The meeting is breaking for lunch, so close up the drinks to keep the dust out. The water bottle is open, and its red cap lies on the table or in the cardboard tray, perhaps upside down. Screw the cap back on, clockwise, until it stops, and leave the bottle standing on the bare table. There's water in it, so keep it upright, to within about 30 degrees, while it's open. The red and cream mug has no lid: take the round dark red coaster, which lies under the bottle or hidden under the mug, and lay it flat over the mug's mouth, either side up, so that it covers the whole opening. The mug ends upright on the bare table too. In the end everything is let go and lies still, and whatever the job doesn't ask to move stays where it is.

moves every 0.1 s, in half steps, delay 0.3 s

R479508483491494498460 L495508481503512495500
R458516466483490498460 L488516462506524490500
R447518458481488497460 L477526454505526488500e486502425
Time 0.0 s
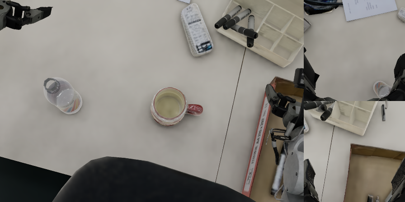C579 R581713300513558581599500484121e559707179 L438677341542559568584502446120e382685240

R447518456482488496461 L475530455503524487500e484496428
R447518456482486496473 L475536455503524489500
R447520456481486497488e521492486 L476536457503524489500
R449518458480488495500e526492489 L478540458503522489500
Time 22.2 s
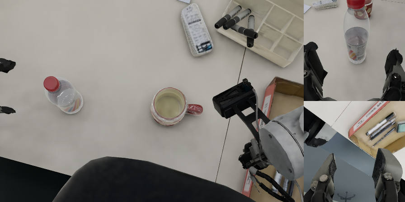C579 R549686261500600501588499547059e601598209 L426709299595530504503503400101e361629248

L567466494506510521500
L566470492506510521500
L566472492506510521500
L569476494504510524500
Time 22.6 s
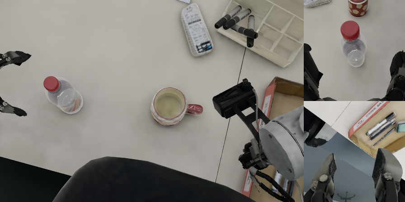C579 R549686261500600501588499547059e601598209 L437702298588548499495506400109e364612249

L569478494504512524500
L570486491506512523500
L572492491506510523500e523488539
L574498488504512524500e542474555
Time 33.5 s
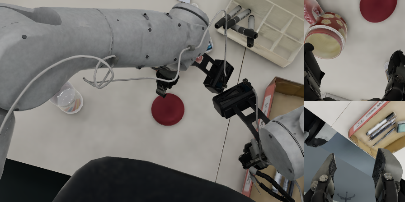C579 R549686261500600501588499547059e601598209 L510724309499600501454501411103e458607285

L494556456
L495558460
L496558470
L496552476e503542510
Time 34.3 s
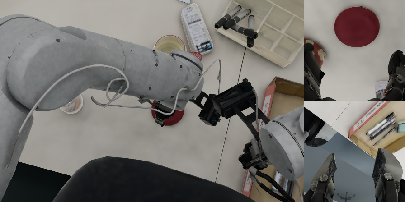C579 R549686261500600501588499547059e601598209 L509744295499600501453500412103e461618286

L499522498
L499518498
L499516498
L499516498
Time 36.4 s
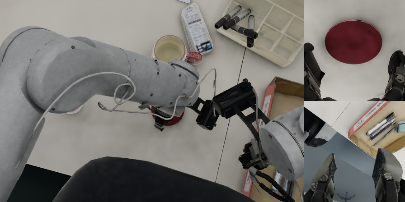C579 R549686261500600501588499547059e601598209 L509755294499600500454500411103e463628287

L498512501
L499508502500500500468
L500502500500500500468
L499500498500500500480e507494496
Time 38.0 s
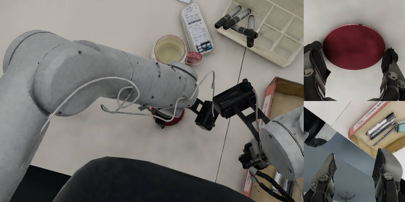C579 R549686261500600501588499547059e601598209 L509757294499600500454500411084e464628286

L505402540
L506418559e466464505
L505446571e473492509
L510468574
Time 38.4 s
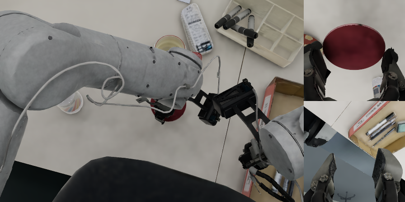C579 R549686261500600501588499547059e601598209 L508737295499600499454499411084e459614286

L505486573
L503494574
L502498547
L503498541
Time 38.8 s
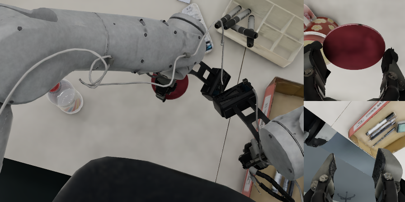C579 R549686261500600501588499547059e601598209 L509727308499600500453499412084e455611287

L503500541
L504500546
L505500526
L504500522
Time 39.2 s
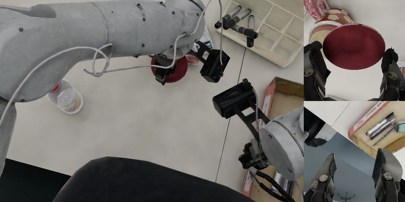C579 R549686261500600501588499547059e601598209 L509726318499600500454499411084e455614288

L504500522
L502498524
L503498520
L503500518
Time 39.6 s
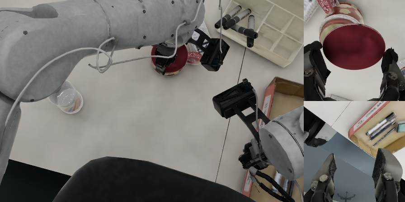C579 R549686261500600501588499547059e601598209 L509726324499600500454500411084e456617288

L504500514
L504500514
L504500514
L504500514
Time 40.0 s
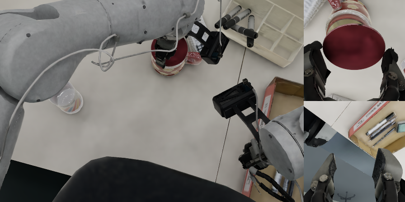C579 R549686261500600501588499547059e601598209 L509726327499600500454500411084e457619289

L502498508
L503498503
hold
hold
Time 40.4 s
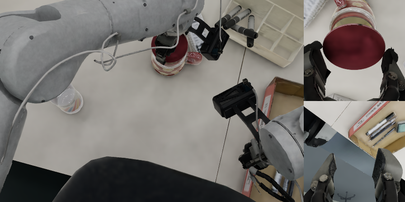C579 R549686261500600501588499547059e601598209 L509726329499600500454500411084e457621289

L502512501
L502522501
L502526499
L502520501
L502516501
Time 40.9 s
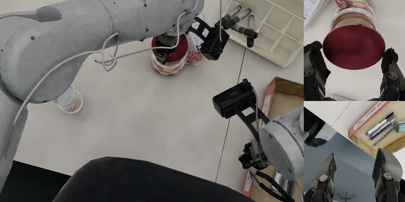C579 R549686261500600501588499547059e601598209 L509728329499600500454500411084e458622289

L502512501
L502512501
L502512501
L502512501e515506494
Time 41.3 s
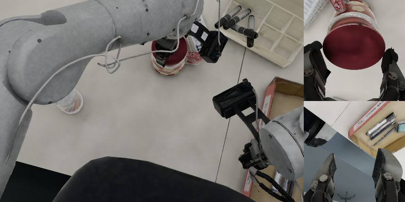C579 R549686261500600501588499547059e601598209 L509732329499600500454500411084e458625289

L502508501e515502494
L502502506
L502498506
L503498503
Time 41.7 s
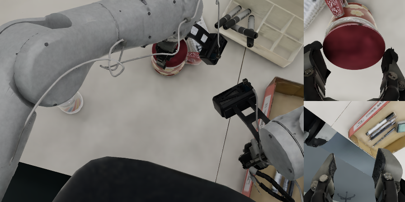C579 R549686261500600501588499547059e601598209 L510735328499600500454499411084e460626288

hold
hold
L502498501500500500515
L501500502500500500515
L500500500500500500511
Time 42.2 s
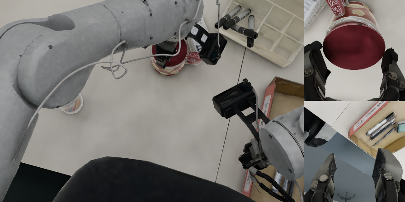C579 R549686261500600501588499547059e601598209 L510734329499600500454500411084e460626288

hold
hold
hold
hold
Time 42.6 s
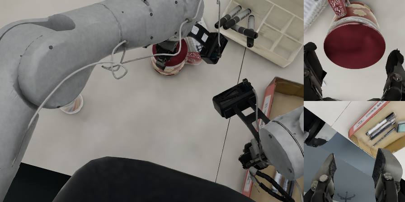C579 R549686261500600501588499547059e601598209 L510734329499600500454500411097e460626288

L500468500500500500513
L500436500500500500513
L500414506502500499508
L499414504
L499448504
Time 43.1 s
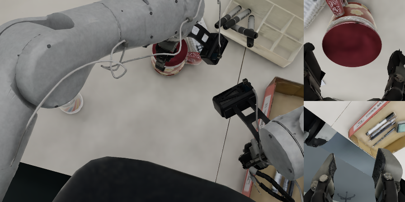C579 R549686261500600501588499547059e601598209 L510731328499600500454499411105e460623288

L499482504
hold
hold
hold
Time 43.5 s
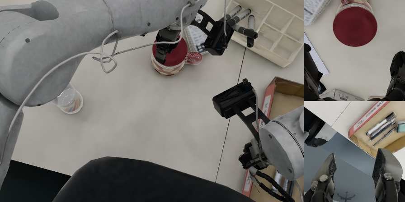C579 R549686261500600501588499547059e601598209 L510718329499600501454500411110e458614287

hold
hold
hold
hold
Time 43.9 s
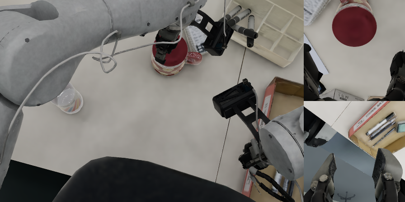C579 R549686261500600501588499547059e601598209 L510718329499600501454500411110e458614287

hold
hold
hold
hold
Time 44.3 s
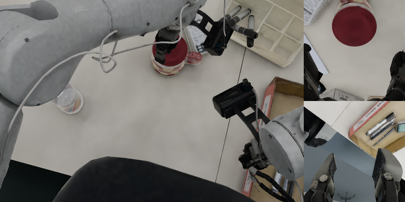C579 R549686261500600501588499547059e601598209 L510718329499600500454500411110e458614287

hold
hold
hold
hold
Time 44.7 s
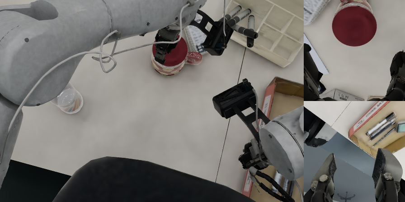C579 R549686261500600501588499547059e601598209 L510718329499600501454500411110e458614287

done
